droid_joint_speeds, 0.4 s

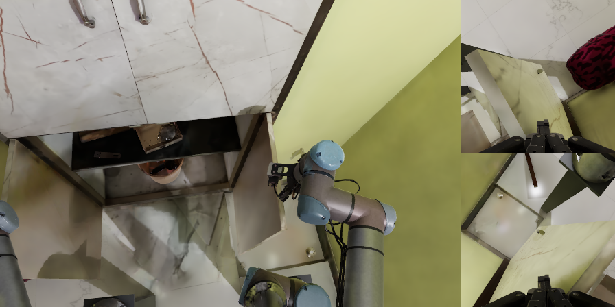R joints 68 -113 123 -95 -86 -60, 335 -281 1002, -4 9 -100, -62 78 9, 0. L joints 118 -103 116 -100 -95 57, 281 576 1007, 1 -11 -99, 48 87 -9, 0. Camera 102 25 1999, 35 -13 -93, -10 -99 10

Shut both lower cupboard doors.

[0.09, -0.05, 0.05, -0.05, 0.08, 0.14, 1.00, -0.10, -0.13, 0.11, -0.04, -0.07, -0.12, 0.99]
